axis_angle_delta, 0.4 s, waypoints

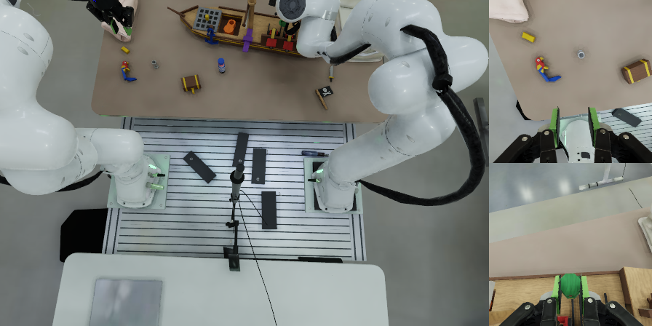R 594 -173 162, 72 -9 -69, -19 -98 -7, 25. L 388 380 252, 0 0 -100, -17 -99 0, 38. Camera -240 -26 1003, 25 0 -97, 3 -100 1

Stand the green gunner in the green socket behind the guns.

right position: 1.6 -0.4 -3.6; rotation: -0.83 -0.50 0.25 5.5; gripper: 0.0
left position: 0.0 0.0 0.0; rotation: 0.43 -0.50 -0.75 0.1; gripper: 3.8
